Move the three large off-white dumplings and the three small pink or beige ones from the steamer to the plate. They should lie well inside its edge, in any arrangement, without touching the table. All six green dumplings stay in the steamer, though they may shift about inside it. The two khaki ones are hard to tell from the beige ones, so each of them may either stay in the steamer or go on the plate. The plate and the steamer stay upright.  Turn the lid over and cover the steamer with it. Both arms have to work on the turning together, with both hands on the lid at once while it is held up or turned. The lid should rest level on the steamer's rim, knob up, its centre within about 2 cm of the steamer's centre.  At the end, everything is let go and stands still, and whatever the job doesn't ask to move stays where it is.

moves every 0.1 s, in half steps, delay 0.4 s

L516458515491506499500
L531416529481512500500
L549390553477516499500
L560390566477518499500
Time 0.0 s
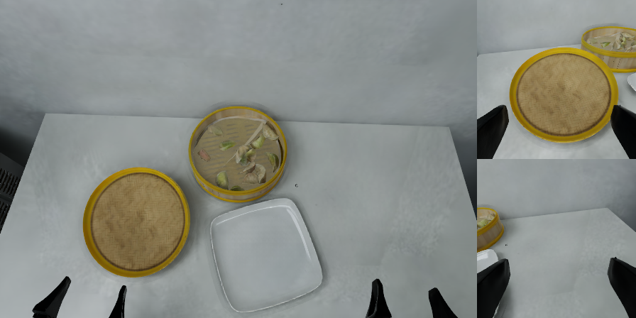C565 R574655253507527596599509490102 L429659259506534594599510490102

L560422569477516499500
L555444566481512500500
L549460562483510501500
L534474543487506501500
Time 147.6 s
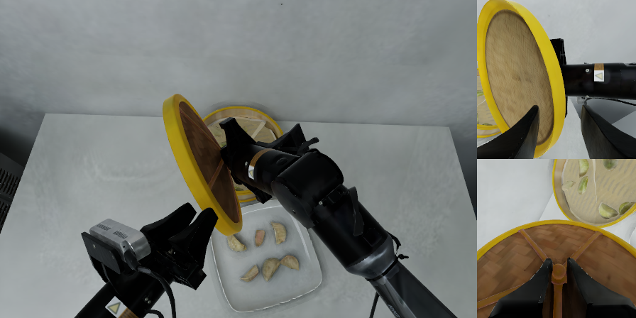C565 R493620309457571556542571443015 L486603278553522582574440469040

R520522551518494464490 L441558500487494535500
R516516538517494470490 L452550498489496529500
R515524540516494467490 L454556487485500531500
R516528546519494462490 L451562481483504534500
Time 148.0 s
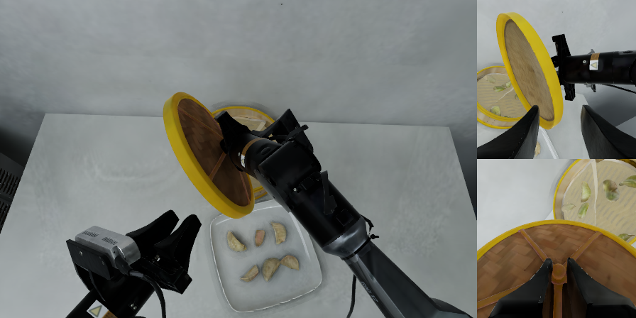C565 R495626317468573561556566450015 L478608278546532583582449474040

R513532551522492457490 L453568466479514537500
R512534552525492454490 L461572456477520535500
R507532549525490454490 L478562446479530529500
R505532548525490454490 L488556440482536524500
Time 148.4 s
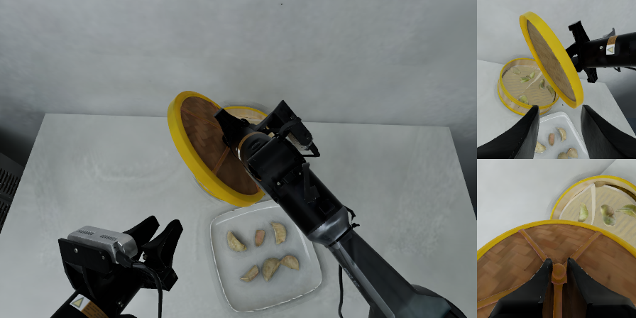C565 R497629323477572565566561456015 L471615277539543581589460479040

R504532545526490455490 L496536457489528514500
R504532543526492455490 L502518475496516507500
R501536539526492455490 L499508490
R500542533525494454490 L498504496
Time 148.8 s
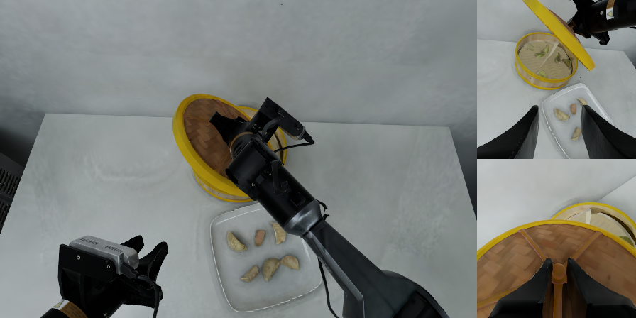C565 R498637330491569572580548464015 L464626270538560571592474472040

R501544529521494456490 L499504497
R501538524520494461490 L498504499
R502530520517494466490 L498504499
R504514512512498477490
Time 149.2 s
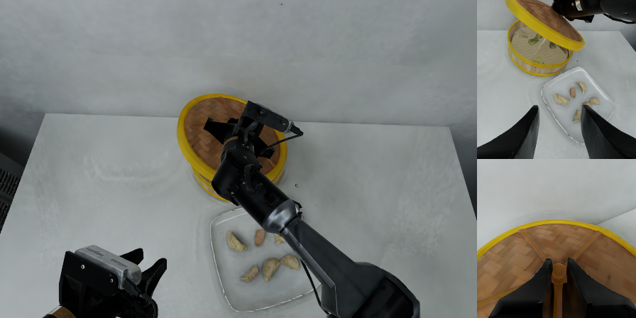C565 R498645337503559581592530475015 L464629266542563565591476465040

R504508509510498480490
R505508508512498481490
R505508508510500480490
R505512508510500480490
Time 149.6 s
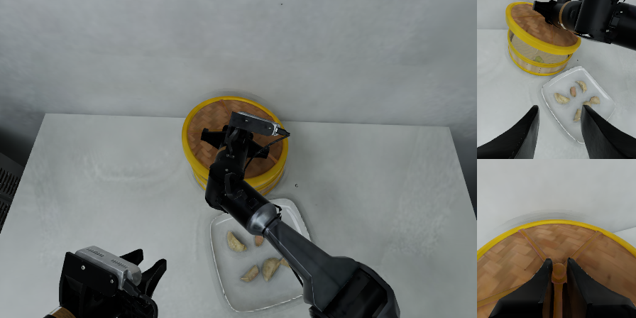C565 R497652340509552585596517479015 L464629266542564565591476465040

R506512506510500480490
R505508508510498480490
R507502504508500484490
R510500504506500487490
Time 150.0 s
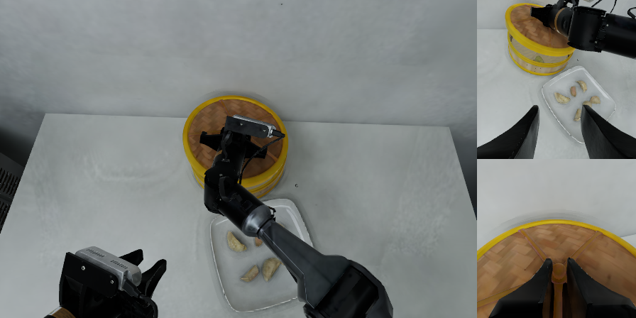C565 R496655341511548587598511481015 L464629266542564565591477465040

R510496504506502490490
R512494503505502492490
R511492502505502492490
R511492502504502490490
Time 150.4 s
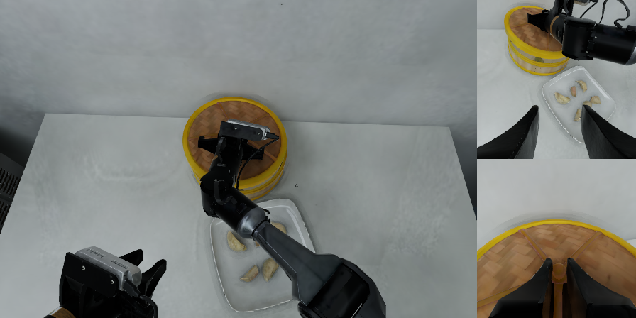C565 R495658341511546588598507484015 L464629266542564565591477465040

R511492502504502493490
R511492502503502495490
R508494503
R508494503
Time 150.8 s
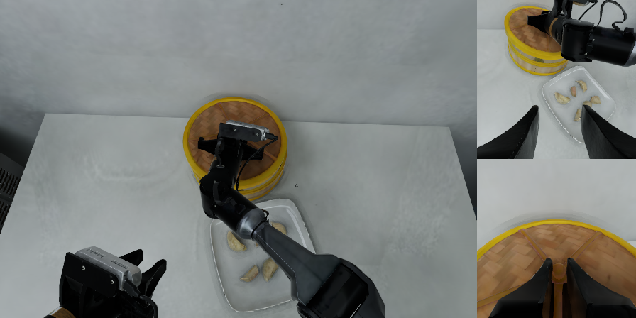C565 R495658341512545589599505485015 L464629266542564565591477465040

R508496503
R506496502
R505496503
R505496503
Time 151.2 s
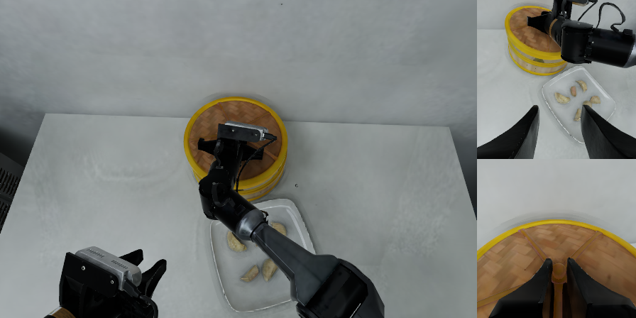C565 R495658341512543589599503485015 L464629266542564565591477465040

R503498502
R503498502
R503498502
R503498502
R503498502
R503498502
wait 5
R503514499
R501526498502500497490
R501532498
R501536498
R500540500
R500544500
R500546500
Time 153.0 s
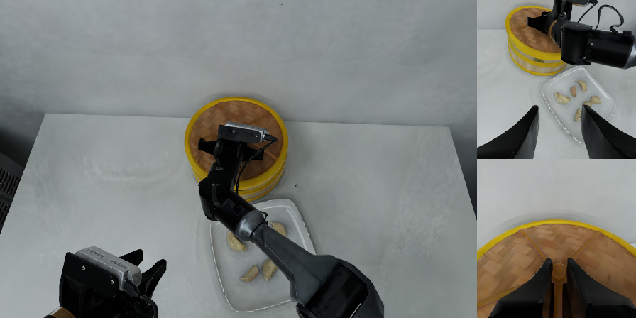C565 R496658341513542590599502484015 L464629266542564565591477465040

R502550501
R502552501
R502552501
R502546501
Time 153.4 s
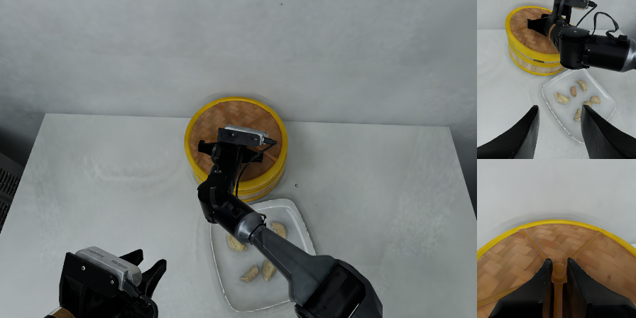C565 R495659341513540591599503484015 L464629266542564565591477465040

R500538500
R500534500
R499532502
R500532500
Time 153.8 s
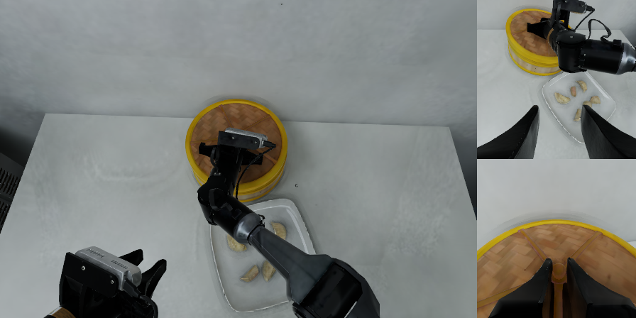C565 R496662341514540591599503483015 L464629266542564565591477465040

R500532500
R500528500
R497524501
R497518501
R497510501
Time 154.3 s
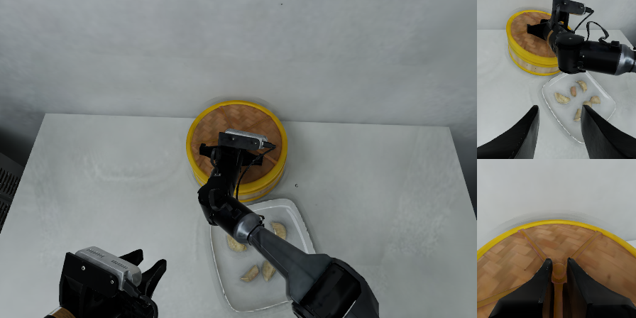C565 R496663341514540591599502483015 L464629266542564565591477465040

R496510500
R496510500
R496508500
R497508501
